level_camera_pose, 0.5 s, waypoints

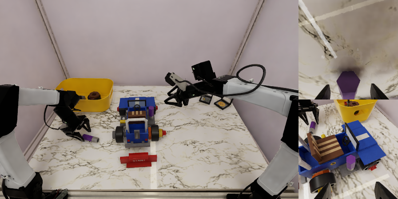R 94 435 526, -79 54 28, 34 0 94, 56. L -318 618 448, 33 94 -7, 25 -1 97, 55. Camera 647, 1 65 76, 100 -1 0
R523609381421554528534500594056 L421655362533594493525499597055

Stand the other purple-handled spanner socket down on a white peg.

R523609382421554528534500594056 L422657360533594490527501596056
